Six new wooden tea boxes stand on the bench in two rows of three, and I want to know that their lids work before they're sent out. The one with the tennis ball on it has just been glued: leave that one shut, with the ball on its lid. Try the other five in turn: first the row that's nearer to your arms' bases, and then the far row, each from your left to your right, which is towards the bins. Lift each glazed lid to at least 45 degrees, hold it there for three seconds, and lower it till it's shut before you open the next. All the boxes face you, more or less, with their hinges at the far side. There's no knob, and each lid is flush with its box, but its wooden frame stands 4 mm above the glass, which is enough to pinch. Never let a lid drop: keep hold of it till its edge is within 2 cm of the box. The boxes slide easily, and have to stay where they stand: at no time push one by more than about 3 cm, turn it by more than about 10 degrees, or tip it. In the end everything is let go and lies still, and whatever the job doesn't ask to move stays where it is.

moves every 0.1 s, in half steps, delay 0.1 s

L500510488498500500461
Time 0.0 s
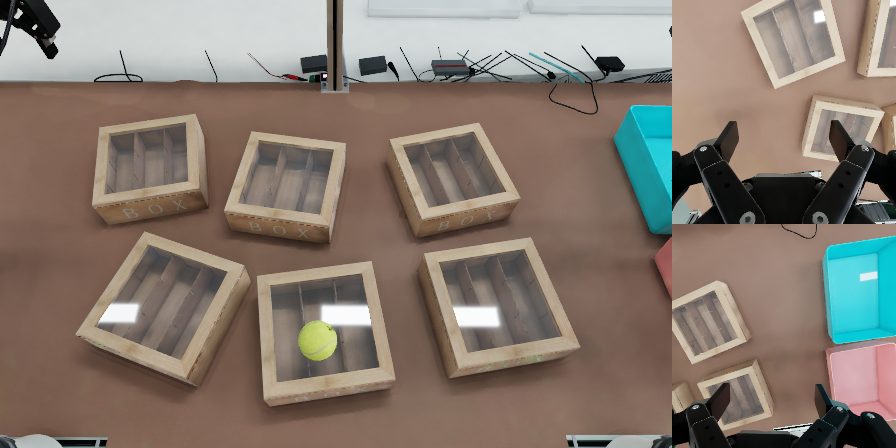C560 R635607388500600496598500481089e631553274 L381614390496600504598505480088e371552268

L502522476498502500461
L503542454496502500462
L505556436494504500478
L507562420494504500493
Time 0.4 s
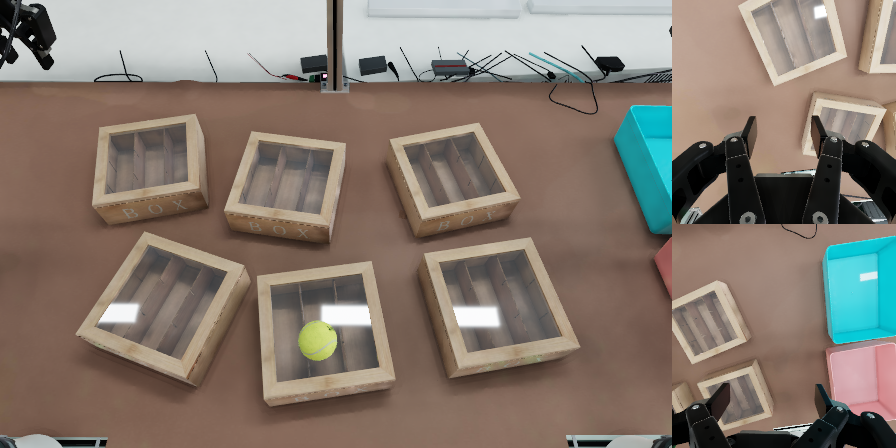C560 R635607388500600496598500481089e631553274 L381619387495600500598505480049e371552267

L507544428
L507542424500504500500
L509544420500504500500
L509552412498506498500
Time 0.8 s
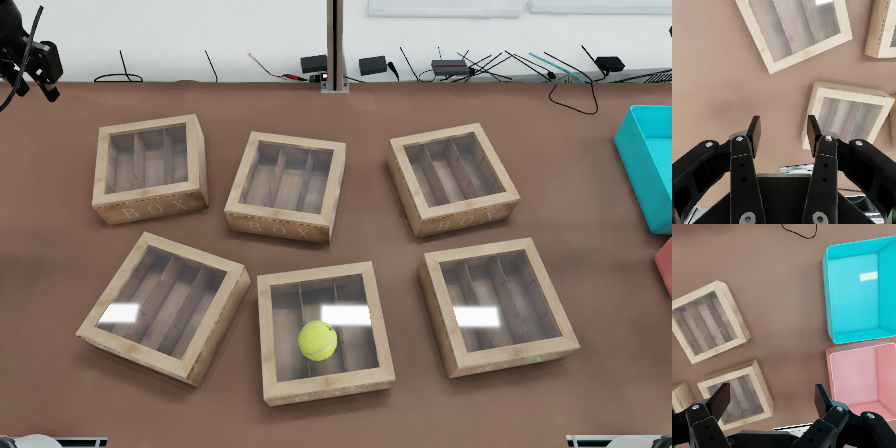C560 R635607388500600496598500481089e631553274 L382628379494600496598505479049e371551263

L509542426
L509544424500504498500
L509548422498506498500
L511556414498506496500
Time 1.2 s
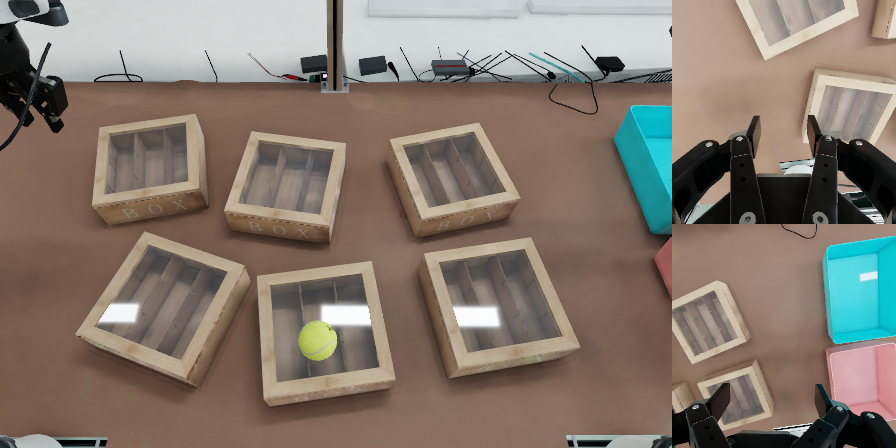C560 R635607388500600496598500481089e631553274 L382636370493600493597505477049e371550257

L511542430500504496500
L511544428500504496500
L511546424500506496500
L513554418498506496500
